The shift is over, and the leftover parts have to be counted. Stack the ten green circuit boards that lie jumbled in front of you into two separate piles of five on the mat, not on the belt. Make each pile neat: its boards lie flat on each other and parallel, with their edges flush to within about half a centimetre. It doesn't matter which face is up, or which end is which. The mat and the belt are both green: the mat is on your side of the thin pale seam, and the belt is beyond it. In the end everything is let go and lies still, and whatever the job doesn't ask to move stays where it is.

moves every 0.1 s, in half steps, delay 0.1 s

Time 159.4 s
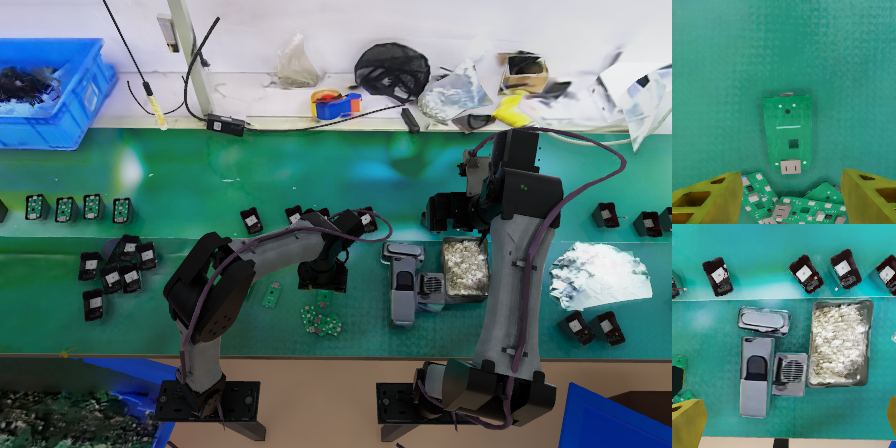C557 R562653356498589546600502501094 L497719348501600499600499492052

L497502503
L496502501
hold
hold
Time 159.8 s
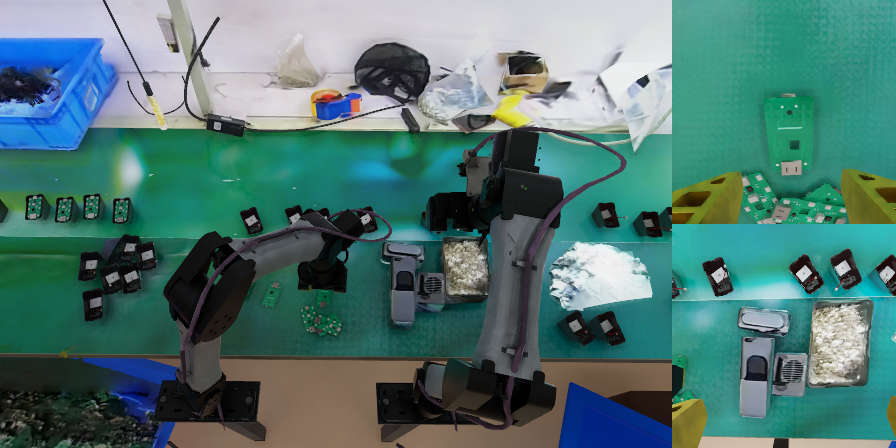C557 R562653356498589546600502501094 L497719348501600499600499493052

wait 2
L499510502
L501518504
L504526505
L504532505
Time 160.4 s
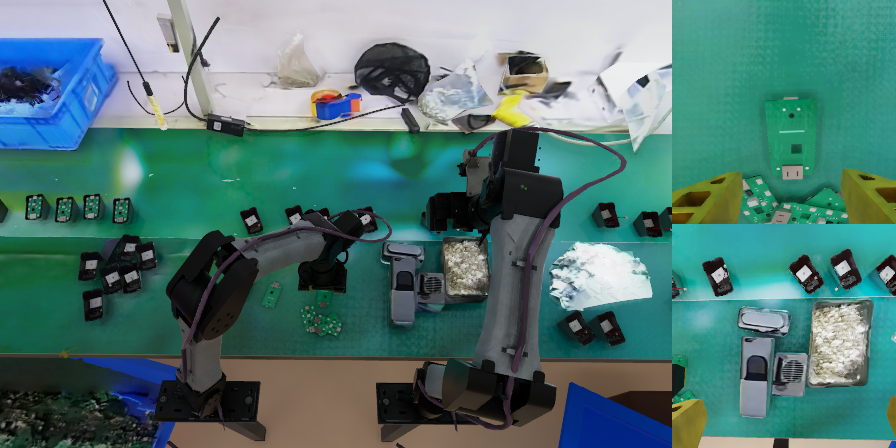C557 R562653356498589546600502501094 L496721348500600499600499494052

L501530504
L501528502
L501520504
L503518503
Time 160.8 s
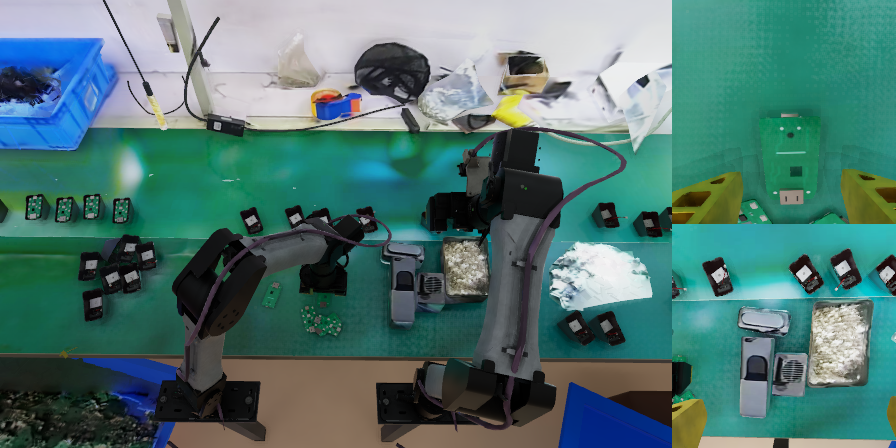C557 R562653356498589546600502501094 L497726348501600499600499494052

L503514503502500499491
L501512502502500499491
L501510502500500500495
L500510500
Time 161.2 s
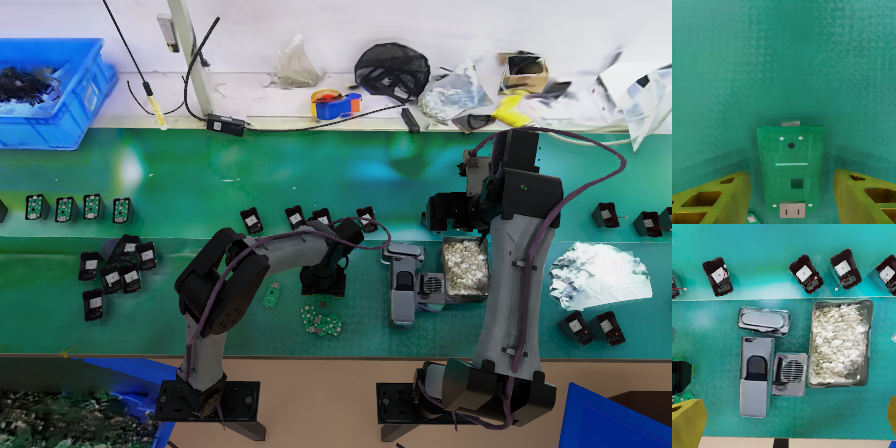C557 R562653356498589546600502501094 L497728348501600499600499494043

L500506500
hold
hold
hold
